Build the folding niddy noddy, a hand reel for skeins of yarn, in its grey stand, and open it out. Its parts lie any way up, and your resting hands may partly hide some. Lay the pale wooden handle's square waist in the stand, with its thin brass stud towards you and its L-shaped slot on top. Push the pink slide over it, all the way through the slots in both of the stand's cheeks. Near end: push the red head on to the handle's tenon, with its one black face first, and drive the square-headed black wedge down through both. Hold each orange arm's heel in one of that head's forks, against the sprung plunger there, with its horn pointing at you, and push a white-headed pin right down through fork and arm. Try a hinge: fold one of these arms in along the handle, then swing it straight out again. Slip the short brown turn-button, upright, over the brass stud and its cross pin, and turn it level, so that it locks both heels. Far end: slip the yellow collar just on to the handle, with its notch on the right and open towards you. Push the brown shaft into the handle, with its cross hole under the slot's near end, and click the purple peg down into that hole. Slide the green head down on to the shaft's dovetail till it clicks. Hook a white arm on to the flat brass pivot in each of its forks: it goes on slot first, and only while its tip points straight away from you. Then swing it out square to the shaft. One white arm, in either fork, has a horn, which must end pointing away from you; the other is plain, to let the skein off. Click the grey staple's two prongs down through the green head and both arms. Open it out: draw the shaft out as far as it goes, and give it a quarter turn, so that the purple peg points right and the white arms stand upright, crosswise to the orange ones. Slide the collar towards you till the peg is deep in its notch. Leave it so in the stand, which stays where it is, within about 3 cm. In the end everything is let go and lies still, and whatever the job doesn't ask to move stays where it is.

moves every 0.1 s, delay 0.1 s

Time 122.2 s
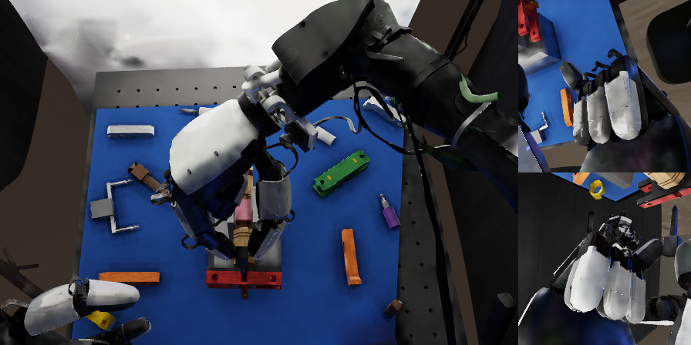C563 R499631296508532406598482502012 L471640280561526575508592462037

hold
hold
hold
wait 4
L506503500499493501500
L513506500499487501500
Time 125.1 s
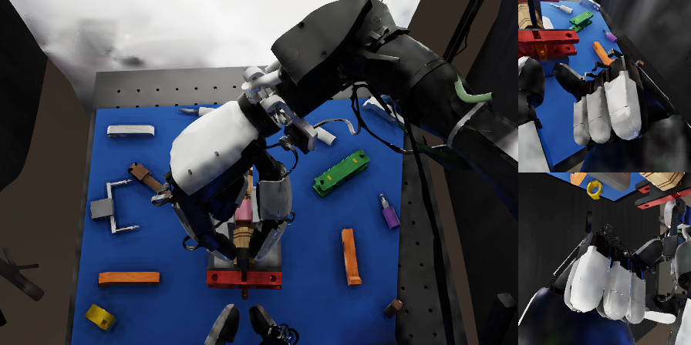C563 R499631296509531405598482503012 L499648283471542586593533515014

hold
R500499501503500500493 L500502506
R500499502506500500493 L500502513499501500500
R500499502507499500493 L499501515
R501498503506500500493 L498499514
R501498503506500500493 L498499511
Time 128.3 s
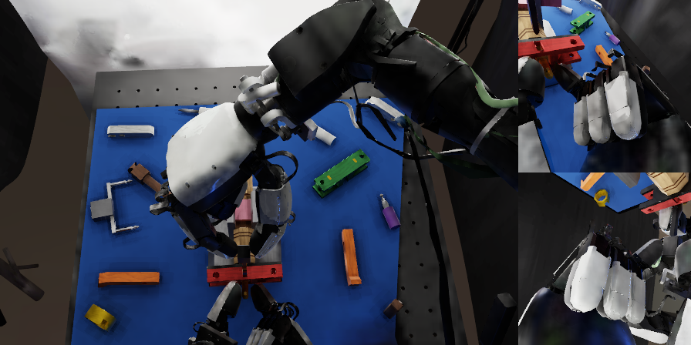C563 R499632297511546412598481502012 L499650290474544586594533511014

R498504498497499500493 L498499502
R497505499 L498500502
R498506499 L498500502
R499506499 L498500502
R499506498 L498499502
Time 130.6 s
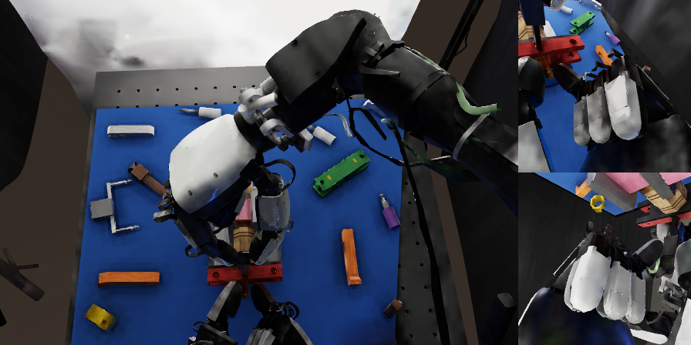C563 R499637296512543411598482504012 L499650290474544586593534512014

R500500500503499500493 L500500485
R501501501506499500493 L502501483
R501501501507499500493 L506502485498502499500
R502500501506499500493 L506501488497502499500
R502500501506499500493 L506501490497503499500
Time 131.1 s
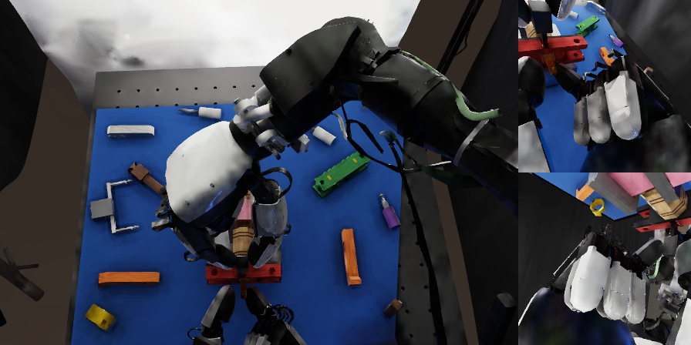C563 R499638296514548414598481505012 L498649288470542586593534516014

R502501502507499499493 L506501490498503499500
R502502502506500499493 L506501491498503499500
R502502502506500500493 L506501491498503499500
R502507502504500500493 L505501493
R502512502 L503501495
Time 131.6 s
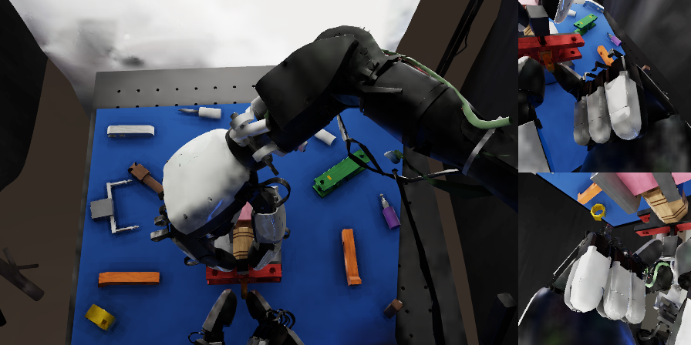C563 R499639295516556418598480506012 L498648287471542586593533515014

R502513502 L502501497
R503514504 L501500499
R503511504 L501500499
R504509504
R503508503
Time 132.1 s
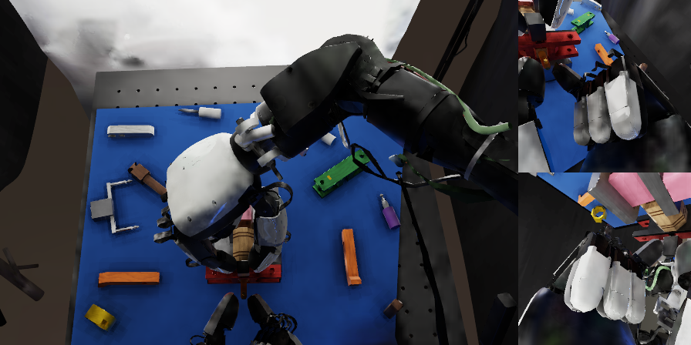C563 R499641296514555418598482505012 L499649286472543586593533514014

R503507503
R503507503
R504507503
R503507503
R503506503
R503505503
R503505502
R503505502
R503505502
R503505502
R503505502
R503505502
R503505502
R503505502
R503505502
R503502502
R502500501
R502501501501500499519
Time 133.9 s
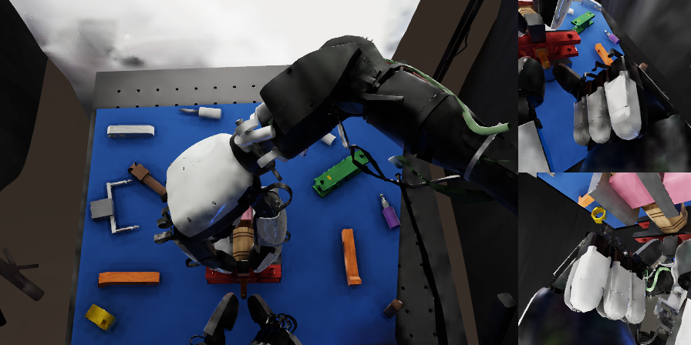C563 R499642296515556418598482505012 L499649286472543586593533514013

R502501502501500499519
R502501502501500499515
R501499499499500500509
R501499499499500500507
R501500499499500500506
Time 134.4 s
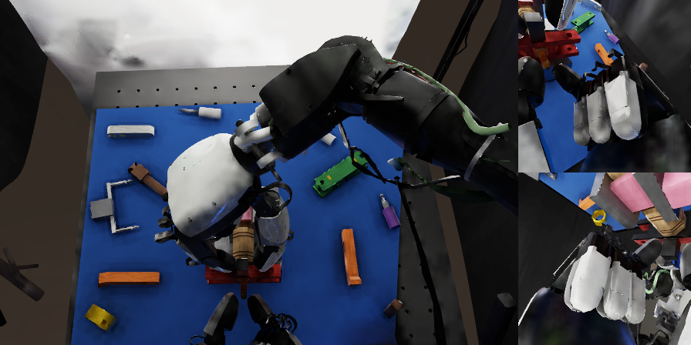C563 R499642296515557419598481505018 L499649286472543586593533514013

R501500499499500500505
R501499499499500500505
R500500499500500500505
R500500499500500500505
R500500499500500500505
R500500500500500500505
R501486503500500500505 L498503491498499499500
R501472505500500499505 L496506481496498499500
R514469501501499500505 L486519485485493495504
R527470496 L477530494476489490500
R553486487501499501500 L471527503475486487505
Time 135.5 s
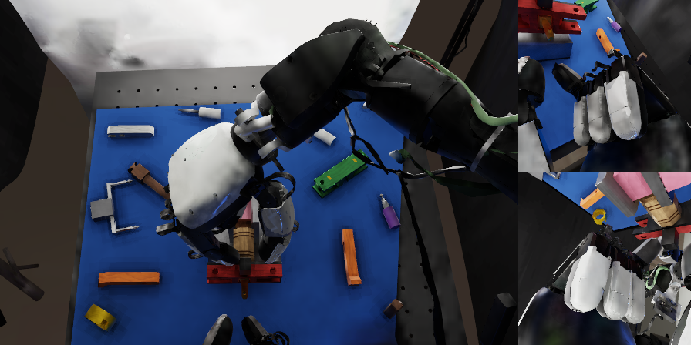C563 R502637297517558421597478505021 L496654281471558576595529514013

R570501482503500500500 L467521508477484486500
R571504481503502500500 L468512510481482484506
R565501482502503500500 L469506510483482483506
R547498486501503501500 L472500510485482481508
R532497488 L473496512487481480507
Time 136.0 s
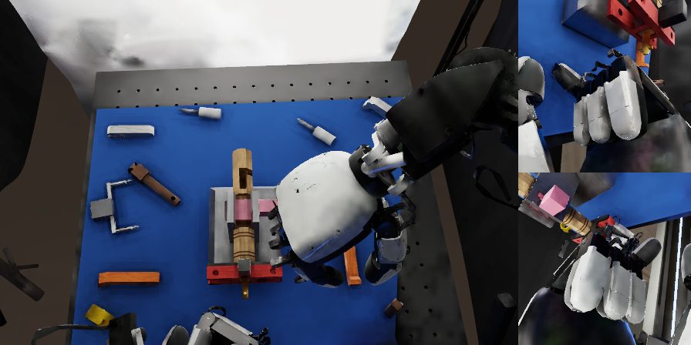C563 R531640291521563425596474505021 L482665281479591536593508535015

R515496492499502502500 L477491513488481478509
R503494495499501503500 L479489514489482477508
R496492497499500503500 L480487516490482477509
R494492497498500503500 L480488517490482478508
R494492497498500503500 L481488518489482478509
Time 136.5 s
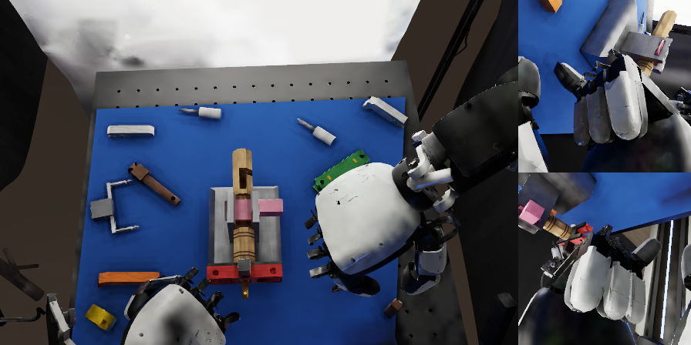C563 R538641290521564426596473504021 L475663284516598509575482564021

R494492497498500503500 L481490517487482478508
R496495498 L479490517487482479508
R497496500 L479491517486482479506
R498498500 L479492517486481480505
L478492517486480480505
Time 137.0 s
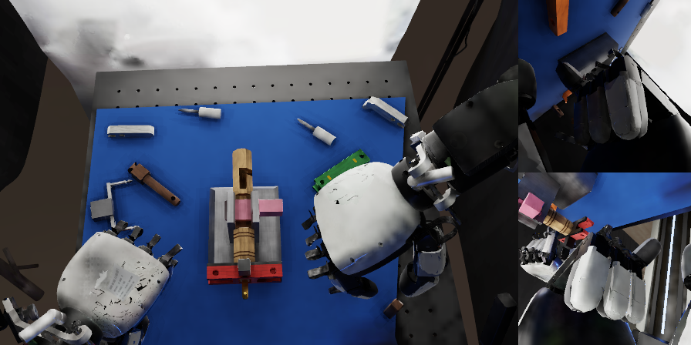C563 R537640289520563425597475504021 L469659289556583496540477589026

L480492517486481480500
L480492517486481481500
L481493517488482484500
L483494515490484486500
L489499510493489489500
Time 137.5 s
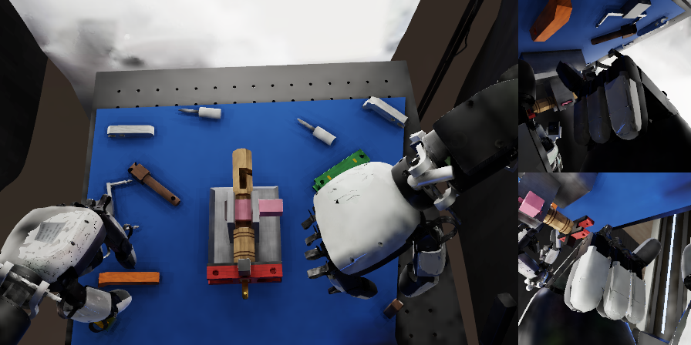C563 R537640289520563425597475504021 L462656295583556501503493600027

L492505507494492493500
L495505503497496497500
L498503501
hold
hold
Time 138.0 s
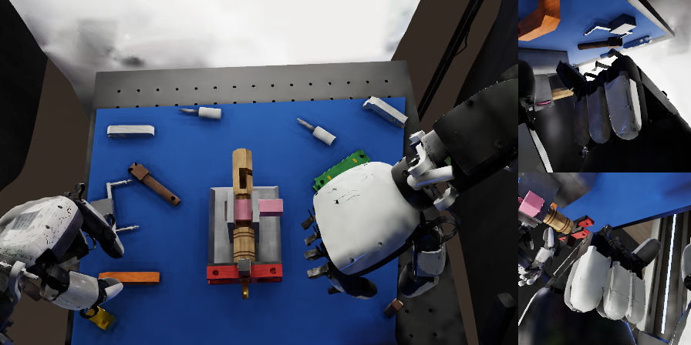C563 R537640289520563425597475504021 L459656298587548507492499600027

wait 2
L500510501
L500519501
L501523500500501501500
L502522499
L502518499
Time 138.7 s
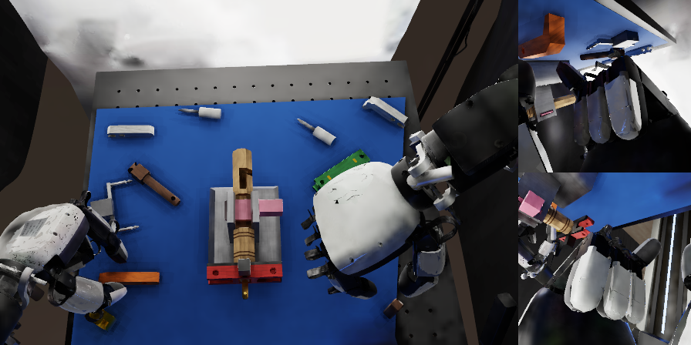C563 R537640289520563425597475504021 L459663298587549506493499600027

L500515500
L500509500500500500471
L500504500499500500471
L500501501500500500482
L499500501500500500493
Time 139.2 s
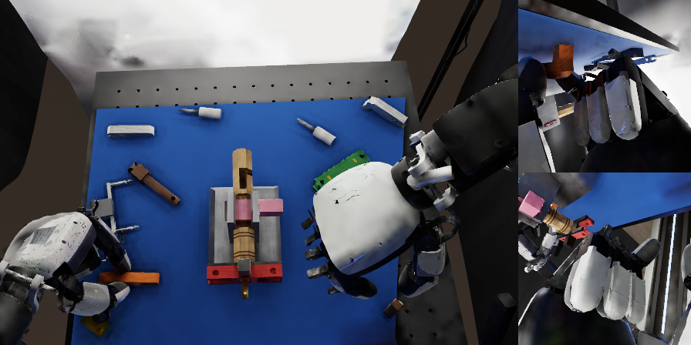C563 R537640289520563425597475504021 L459667298587548506494499600011

L499500501500500500493
L499500501500500500493
L499488501
L499475501
L499471501
L498471502
L498483501
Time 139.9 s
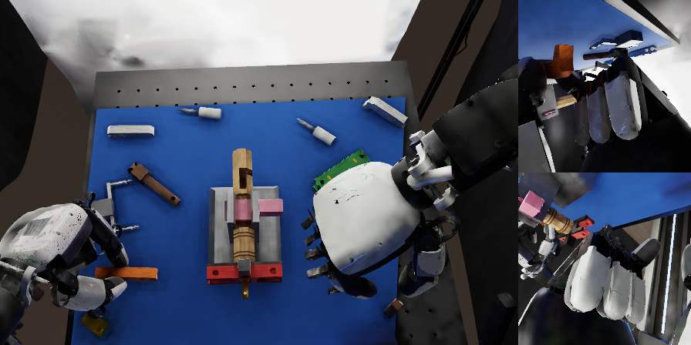C563 R537640289520563425597475504021 L460660298587548505494500600011

L499492500
L499498500
hold
hold
hold
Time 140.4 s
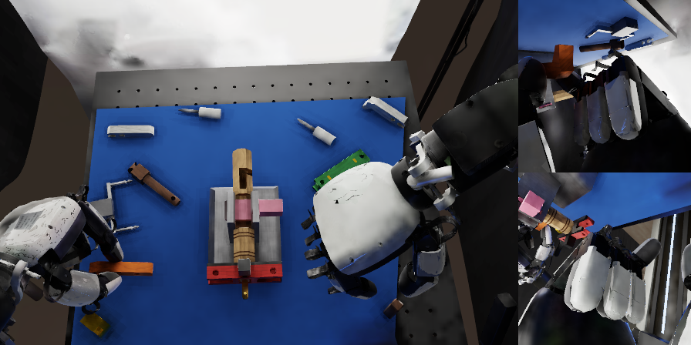C563 R537640289520563425597475504021 L459657298587548506494500600011

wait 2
R489498509501506504500
R478497517502511507500
R464496531504517510500
R456495540505520512500
R451495547505523513505
R450495549505524513505
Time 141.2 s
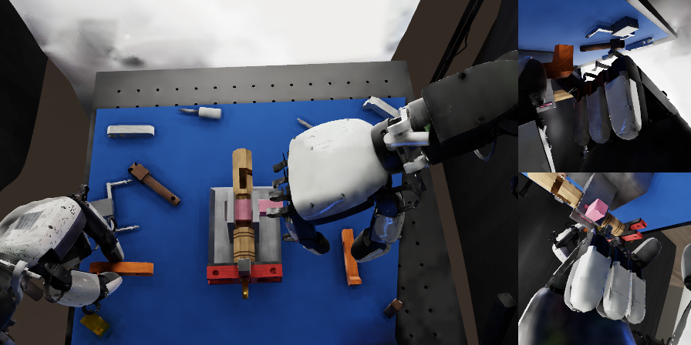C563 R522637301491567426597491480021 L459657298587548506494500600011

R451498551505524512506
R452499550505524511506
R453503551505526509506
R454507552504528508506
R459513553502530506506
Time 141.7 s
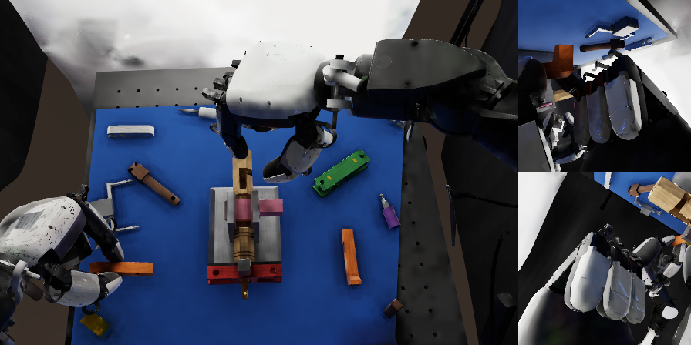C563 R500634326448567446579513440024 L459657298587548506494500600011

R463518553501532504506
R471525549498533501506
R476529544496534500506
R484534536493533498505
R488535531491532498505
